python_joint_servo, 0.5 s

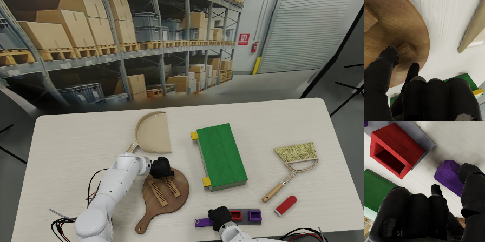R joints -67 -39 6 -117 -68 43 27, 295 -113 24, -1 24 -97, -100 -4 0, 44, tips 4 -109 207, 10 -165 201, -3 -123 128, 10 -123 116, 29 -121 107. L joints 32 -62 -5 -43 81 -46 32, 518 122 40, -19 -7 -98, 47 -88 -3, 33, tips -6 123 222, -6 164 205, -14 122 126, 0 125 114, 14 123 106. Camera 61 51 1369, 49 -2 -87, -7 -100 -1
right.servo_j([-1.169, -0.684, 0.104, -2.033, -1.183, 0.746, 0.473])
right.gripper.move(0.044)
right.move_thumb(0.004, -0.109, 0.207)
right.move_index(0.010, -0.165, 0.201)
right.move_middle(-0.003, -0.123, 0.128)
right.move_ring(0.010, -0.123, 0.116)
right.move_little(0.029, -0.121, 0.107)
left.servo_j([0.555, -1.090, -0.087, -0.756, 1.419, -0.796, 0.567])
left.gripper.move(0.033)
left.move_thumb(-0.006, 0.123, 0.222)
left.move_index(-0.006, 0.164, 0.205)
left.move_middle(-0.014, 0.122, 0.126)
left.move_ring(0.000, 0.125, 0.114)
left.move_little(0.014, 0.123, 0.106)

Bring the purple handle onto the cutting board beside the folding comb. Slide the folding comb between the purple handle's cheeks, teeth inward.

right.servo_j([-1.217, -0.708, 0.138, -1.987, -1.190, 0.728, 0.444])
right.gripper.move(0.043)
left.servo_j([0.534, -1.114, 0.004, -0.711, 1.373, -0.759, 0.603])
